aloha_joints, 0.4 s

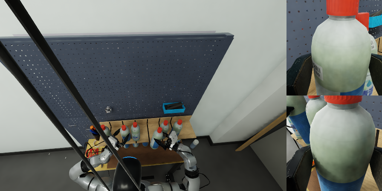R joints -25 -80 -36 -10 96 58 35, 265 -151 469, 55 83 -10, 81 -56 -17, 57. L joints -50 82 2 -51 -107 25 39, 274 62 487, 85 -51 12, -51 -86 -7, 58. Camera -41 -61 1145, 70 2 -72, 4 -100 1
[-0.870, 1.429, 0.035, -0.888, -1.876, 0.439, 0.682, 0.71, -0.428, -1.404, -0.633, -0.169, 1.672, 1.014, 0.609, 0.70]

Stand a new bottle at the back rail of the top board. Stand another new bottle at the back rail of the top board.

[-1.401, 1.117, -0.577, -0.640, -1.763, 0.489, 1.399, 0.21, -0.948, -1.405, -0.037, -0.388, 1.908, 0.671, -0.258, 0.20]
